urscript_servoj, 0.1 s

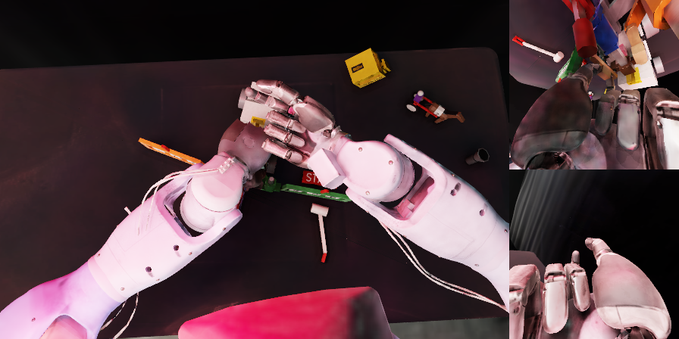R joints 46 -44 40 112 32 -32 -11, 487 -8 327, 47 76 45, -11 -45 88, 25, tips -51 -71 199, -47 -104 198, -28 -75 101, -8 -76 93, 11 -84 84. L joints 49 -29 26 98 -131 29 -20, 439 -18 98, 10 -13 -99, 95 -29 13, 20, tips -46 80 194, -45 109 193, -28 79 97, -7 80 91, 12 87 82. Camera 240 24 946, 20 -2 -98, -11 -99 0
servoj([0.8027, -0.7734, 0.6932, 1.9492, 0.5633, -0.5579, -0.1868]) # right
rq_move(186) # right
set_thumb([-0.051, -0.071, 0.199]) # right
set_index([-0.047, -0.104, 0.198]) # right
set_middle([-0.028, -0.075, 0.101]) # right
set_ring([-0.008, -0.076, 0.093]) # right
set_little([0.011, -0.084, 0.084]) # right
servoj([0.8537, -0.5060, 0.4513, 1.7143, -2.2894, 0.4993, -0.3488]) # left
rq_move(202) # left
set_thumb([-0.046, 0.080, 0.194]) # left
set_index([-0.045, 0.109, 0.193]) # left
set_middle([-0.028, 0.079, 0.097]) # left
set_ring([-0.007, 0.080, 0.091]) # left
set_little([0.012, 0.087, 0.082]) # left

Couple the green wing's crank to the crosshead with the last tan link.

rq_move(179) # right
set_thumb([-0.051, -0.072, 0.198]) # right
servoj([0.8959, -0.5051, 0.4216, 1.6918, -2.2361, 0.5052, -0.3540]) # left
rq_move(255) # left
set_middle([-0.028, 0.079, 0.096]) # left
